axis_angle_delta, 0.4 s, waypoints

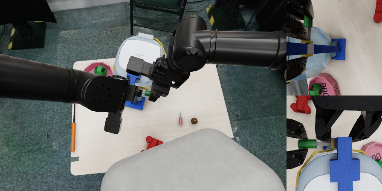R 388 -25 212, 7 19 -98, 93 -36 0, 22. L 409 58 224, 35 -13 -93, 34 94 0, 40. Camera 153 33 914, 31 -3 -95, -9 -100 0

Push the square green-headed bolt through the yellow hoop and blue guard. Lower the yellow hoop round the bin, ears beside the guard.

right position: 0.2 0.8 0.1; rotation: 0.27 0.95 -0.12 0.1; gripper: 0.0
left position: 0.0 0.0 0.0; gripper: 0.0
